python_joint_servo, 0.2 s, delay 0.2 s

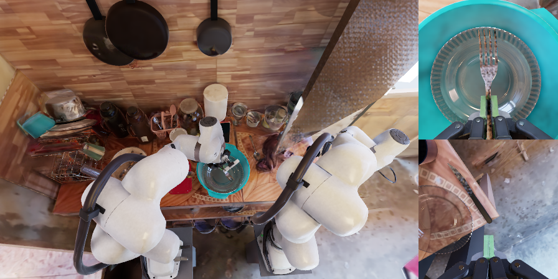R joints -91 -19 37 -145 15 129 -32, 252 -629 212, 0 0 -100, -52 -86 0, 0. L joints -24 -8 -14 -142 -20 131 122, 329 -29 184, -16 -16 -97, -59 81 -3, 8. Camera -91 28 1210, 49 0 -87, -5 -100 -2
right.servo_j([-1.593, -0.330, 0.640, -2.538, 0.255, 2.254, -0.562])
right.gripper.move(0.000)
left.servo_j([-0.418, -0.133, -0.243, -2.477, -0.348, 2.289, 2.129])
left.gripper.move(0.008)

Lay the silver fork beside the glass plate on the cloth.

left.servo_j([-0.416, -0.114, -0.246, -2.459, -0.304, 2.273, 2.081])
left.gripper.move(0.000)
